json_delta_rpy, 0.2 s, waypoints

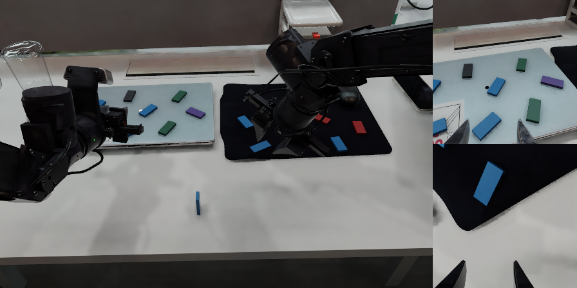R 375 -79 79, 34 26 -91, -53 -74 -41, 36. L 426 208 136, 93 -24 -29, -25 -97 0, 37. Camera -100 35 520, 74 -2 -68, -5 -100 -3

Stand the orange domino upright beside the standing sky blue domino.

{"right": {"position": {"x": 23.8, "y": -16.1, "z": 7.7}, "rotation": {"roll": -5.1, "pitch": -8.6, "yaw": 8.5}, "grip": 0.43}, "left": {"position": {"x": 23.5, "y": -14.2, "z": -9.3}, "rotation": {"roll": 0.9, "pitch": 3.0, "yaw": -2.4}}}
